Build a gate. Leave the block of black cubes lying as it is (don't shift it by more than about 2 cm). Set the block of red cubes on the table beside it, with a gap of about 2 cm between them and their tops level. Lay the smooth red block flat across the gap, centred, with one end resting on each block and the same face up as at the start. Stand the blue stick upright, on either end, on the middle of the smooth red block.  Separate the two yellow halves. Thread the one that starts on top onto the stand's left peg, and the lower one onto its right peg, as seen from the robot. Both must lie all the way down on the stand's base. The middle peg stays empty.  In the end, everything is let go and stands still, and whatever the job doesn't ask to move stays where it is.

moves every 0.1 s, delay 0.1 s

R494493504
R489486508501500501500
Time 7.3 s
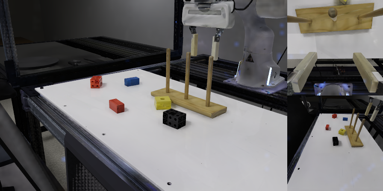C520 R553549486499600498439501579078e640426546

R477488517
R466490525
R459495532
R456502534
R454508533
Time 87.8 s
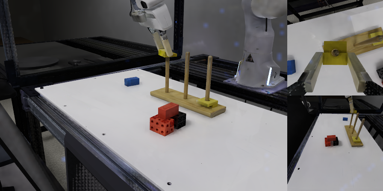C520 R520548491538591517540500408050e590428522

R500548500
R499547500
R499545501
R499532501
R499528501
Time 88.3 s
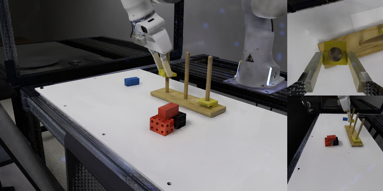C520 R521566491539591517540500409050e581432521

R499524501
R498522501
R499518502
R499516502
R499514502
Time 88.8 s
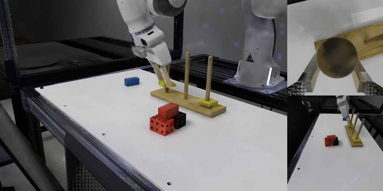C520 R521576490539591517540499409050e575436520

R499512502
R499511502
R499510502
R499510502
R499510502
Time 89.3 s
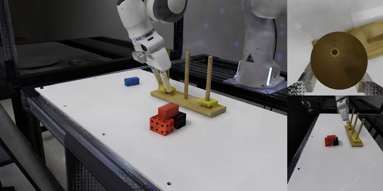C520 R521579490539591516540499409050e573437520

R499507502
R499505502
R499502502
R498501502
R498501502
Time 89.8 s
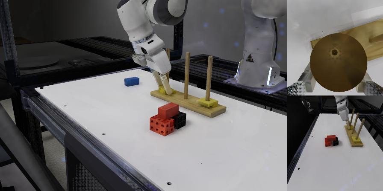C520 R521581490539591516540499408050e572438520

R498501502
R498501502
R498501502
R498500502
R499500502
R499500502
R499500501
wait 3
R499499500500500500524
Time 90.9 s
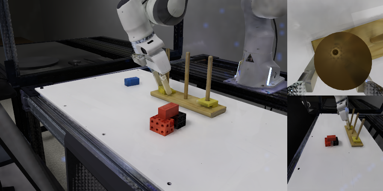C520 R520581491539591517540500408050e572438520

R499498500500500500524
R497485499500500500519
R495473496
R489451497
R485431499
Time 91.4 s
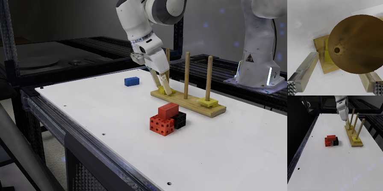C520 R518579491538591517539501408071e573437520

R478427510
R473431520
R473455531499499495500
R475477537499498492500
R477495539500497490500
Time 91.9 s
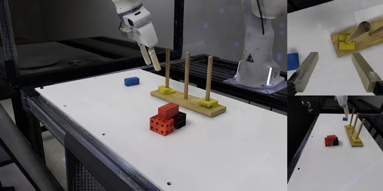C520 R508559498537591519539503408071e578434522

R483503526500497491500
R483510524501496489500
R483513524502495487500
R480515529502495486500
R482512523501496488500
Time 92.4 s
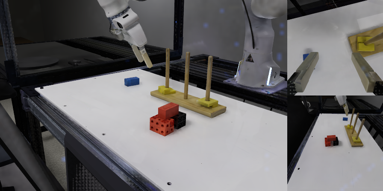C520 R501561511544586524542504409071e570439524

R481513525501496487500
R481513526501496487500
R481512527501496487500
R482511524501496488500
R485512518500497489500
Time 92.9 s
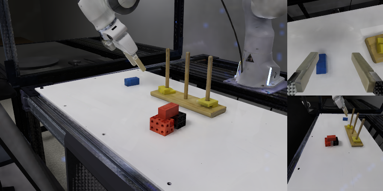C520 R494568524553578532547504412071e557451524

R488511512500497490500
R491509508499498492500
R493506506499498493500
R495503504498498494500
R496501503498498494500e489517509
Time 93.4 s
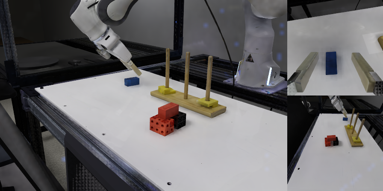C520 R490573529557574535548504413071e551460525

R497500503498498494500e490516509
R497501502497499494500
R498502501497499494500
R499500499496500495500
R500498496496500495500
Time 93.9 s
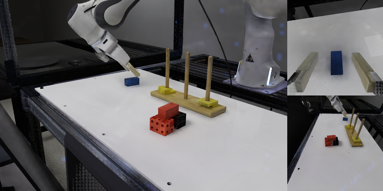C520 R489575532559572538550505413071e548463525

R501496495496500496500
R501495495496499496500
R502494495496499496500
R502494495496499496500
R501496496496500497500
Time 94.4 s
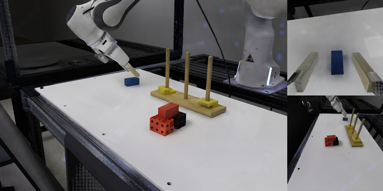C520 R489575532560571537550503414071e547465526

R500498498497500498500
hold
hold
R501501498
R501501498
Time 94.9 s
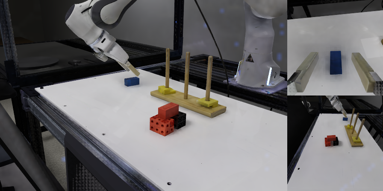C520 R488574531561571535550500413071e547466527

R501500498
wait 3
R501507500
R501514500
R501519500
R500522500
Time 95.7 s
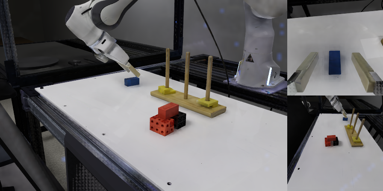C520 R489576531562570535550499414071e547466527

R498521500
R496518500
R495515501
R494514501502500503500
R494513501502500503500e496508505
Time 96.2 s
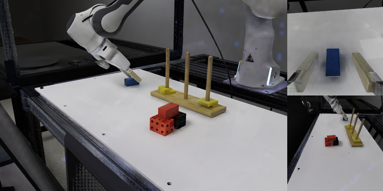C520 R490582531563570535550497414071e545470527

R495513501502500503500e496508505
R495511500501501503500
R496508500501502503500
R495506501501502503500
R495505501501502503500
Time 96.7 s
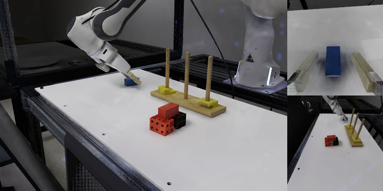C520 R490584531562569536551499414071e544471528

R496505500
R496505500
R497505500
R498503501
R499502501
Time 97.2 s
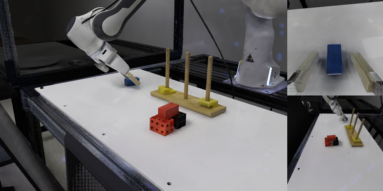C520 R489584531561570536550500414071e544471528

hold
hold
hold
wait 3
R501499500500500500460
R501499500500500500460
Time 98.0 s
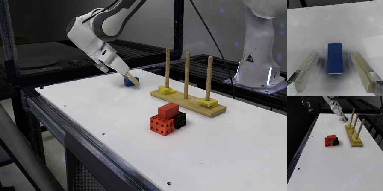C520 R489585531561571536550500413064e544471529

R501499500500500500460
R501499500500500500462
R501499500500500500472
R501500500500500500472
R501500500500500500472
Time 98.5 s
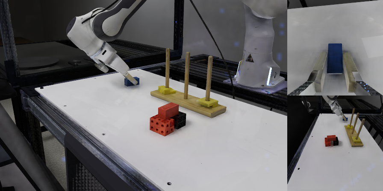C520 R489585531561571536550500413028e545470529

R501488499
R501477499
R504467487497504505490
R509460476494509509490
R516461464492513513490
R522466458491516515490
R524476468493513511490
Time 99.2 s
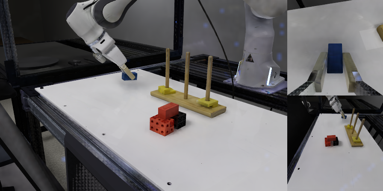C520 R487576524556578528543501410028e548463529

R527481468494513512490
R526486464494514513490
R523490470495512511490
R524487468495513512490
R524485465495514514490
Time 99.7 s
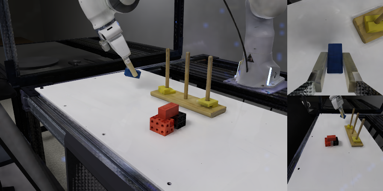C520 R491571511544588515529502404028e559448530

R521487472495512511490
R523485470496513513490
R522484467496514514490
R519486473497512512490
R521485471498513513490
